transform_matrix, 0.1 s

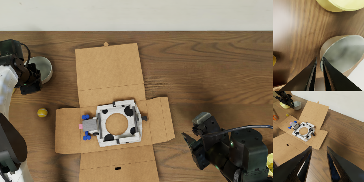R 267 -149 214, 62 44 -65, 58 -82 0, 38. L 490 390 43, 22 7 -97, 94 26 23, 17. Camera 151 3 818, 37 0 -93, 1 -100 0
right matrix: 0.530 0.577 0.621 0.267 0.372 -0.817 0.441 -0.149 0.762 -0.003 -0.648 0.214; gripper: 0.038
left matrix: -0.265 0.938 0.224 0.490 0.964 0.257 0.066 0.390 0.004 0.233 -0.972 0.043; gripper: 0.017

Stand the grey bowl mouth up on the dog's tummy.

right matrix: 0.530 0.578 0.621 0.267 0.373 -0.816 0.441 -0.148 0.762 -0.002 -0.648 0.214
left matrix: -0.265 0.937 0.229 0.491 0.964 0.256 0.066 0.391 0.003 0.239 -0.971 0.048; gripper: 0.004
